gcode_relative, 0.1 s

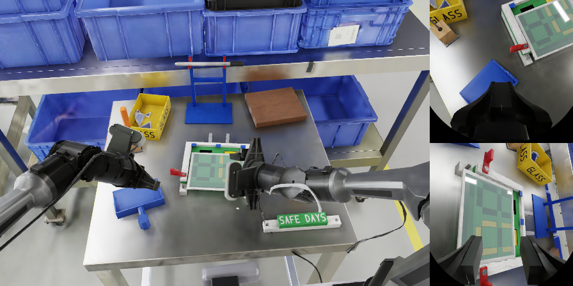R 306 -52 79, 67 45 -59, 70 -11 70, 45. L 278 161 110, 46 -27 -84, -51 -86 -1, 0. Camera -196 19 736, 67 -4 -75, -7 -100 -2

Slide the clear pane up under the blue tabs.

T1 G91 G1 X-1.4 Y-6.2 Z-0.6 A0.0 B1.9 C0.4 S44.2
T2 G91 G1 X-3.2 Y-12.7 Z-1.9 A-0.2 B-0.4 C-0.2 S0.0
